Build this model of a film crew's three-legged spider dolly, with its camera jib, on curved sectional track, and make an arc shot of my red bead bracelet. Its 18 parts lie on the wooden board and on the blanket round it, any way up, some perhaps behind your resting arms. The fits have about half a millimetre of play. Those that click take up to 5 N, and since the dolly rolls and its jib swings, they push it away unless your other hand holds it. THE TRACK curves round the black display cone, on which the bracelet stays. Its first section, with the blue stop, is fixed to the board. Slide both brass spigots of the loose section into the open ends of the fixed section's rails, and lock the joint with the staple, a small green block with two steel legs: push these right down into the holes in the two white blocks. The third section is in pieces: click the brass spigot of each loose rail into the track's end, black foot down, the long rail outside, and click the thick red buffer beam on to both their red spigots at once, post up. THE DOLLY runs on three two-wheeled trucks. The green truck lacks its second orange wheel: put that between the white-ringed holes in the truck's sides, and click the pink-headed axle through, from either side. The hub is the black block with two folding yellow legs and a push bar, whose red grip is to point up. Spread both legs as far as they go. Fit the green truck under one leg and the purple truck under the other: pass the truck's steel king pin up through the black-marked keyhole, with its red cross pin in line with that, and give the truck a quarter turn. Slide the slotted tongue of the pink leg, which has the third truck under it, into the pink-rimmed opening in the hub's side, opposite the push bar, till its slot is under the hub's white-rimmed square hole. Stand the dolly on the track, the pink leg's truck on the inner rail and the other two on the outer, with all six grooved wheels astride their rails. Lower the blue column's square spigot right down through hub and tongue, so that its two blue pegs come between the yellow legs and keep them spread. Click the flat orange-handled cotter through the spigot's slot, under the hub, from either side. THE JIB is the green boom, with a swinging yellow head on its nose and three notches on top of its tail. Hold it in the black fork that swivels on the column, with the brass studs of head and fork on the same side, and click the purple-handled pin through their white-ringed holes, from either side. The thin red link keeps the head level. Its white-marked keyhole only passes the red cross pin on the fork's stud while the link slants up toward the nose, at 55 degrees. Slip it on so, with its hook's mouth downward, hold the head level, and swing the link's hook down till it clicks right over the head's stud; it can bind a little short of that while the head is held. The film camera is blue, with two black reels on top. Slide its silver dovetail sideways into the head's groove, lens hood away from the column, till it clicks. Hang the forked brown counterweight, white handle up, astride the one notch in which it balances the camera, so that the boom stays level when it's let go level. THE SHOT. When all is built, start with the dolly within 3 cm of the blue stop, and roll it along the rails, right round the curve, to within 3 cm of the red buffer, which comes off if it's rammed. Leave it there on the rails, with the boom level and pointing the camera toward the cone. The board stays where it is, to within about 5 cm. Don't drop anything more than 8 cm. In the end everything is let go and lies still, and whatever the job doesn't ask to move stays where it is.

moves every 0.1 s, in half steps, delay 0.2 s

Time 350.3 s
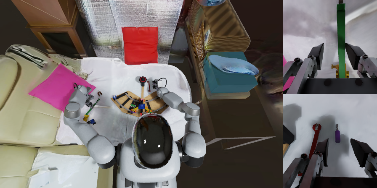C562 R539836459487567573598500518043e589741335 L375840390498600490586496448043e396716325

hold
R499520504504500501486 L503504496496494497500
R499536508510500502486 L507508493492492497500
R502548502508500501489 L509510493492492497500
R508542501 L507508495494492497500
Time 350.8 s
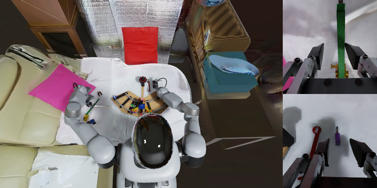C562 R538838461485563576598501518031e586743335 L377841390501599487587493451043e398717327

R509526509 L503508494494494497500
R504520511502500498500 L503506494496494497500
R502516510 L503506496496496497500
R503518505 L503504496496496497500
R504514503 L502504498
